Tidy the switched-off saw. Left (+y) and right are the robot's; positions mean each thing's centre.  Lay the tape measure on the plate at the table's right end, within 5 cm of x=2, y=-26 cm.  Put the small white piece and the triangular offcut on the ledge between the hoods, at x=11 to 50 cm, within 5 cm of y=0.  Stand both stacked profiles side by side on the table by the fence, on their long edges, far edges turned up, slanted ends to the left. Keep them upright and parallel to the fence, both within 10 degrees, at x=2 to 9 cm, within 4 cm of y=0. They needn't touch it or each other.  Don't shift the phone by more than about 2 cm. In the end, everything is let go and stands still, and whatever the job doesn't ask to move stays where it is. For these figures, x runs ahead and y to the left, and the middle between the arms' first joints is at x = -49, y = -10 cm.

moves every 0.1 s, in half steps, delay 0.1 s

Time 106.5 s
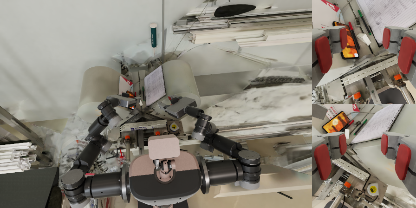C556 R509760431457561566584500555071e574752370 L454767444522574563594500467070e406742360

hold
hold
hold
hold
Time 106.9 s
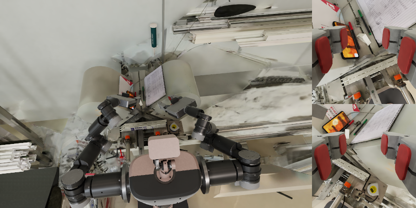C556 R509760431457561566584500555071e574752370 L454767444522574563594500467069e406742360

hold
hold
hold
hold
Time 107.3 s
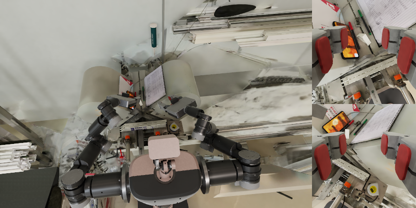C556 R509760431457561566584500555071e574752370 L454767444522574563594500467069e406742360

hold
hold
hold
hold
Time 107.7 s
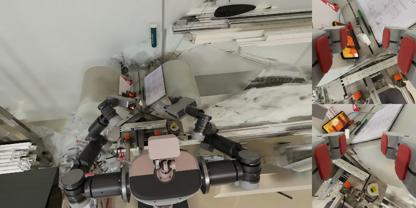C556 R509760431457561566584500555071e574752370 L454767444522574563594500467071e406742360

done
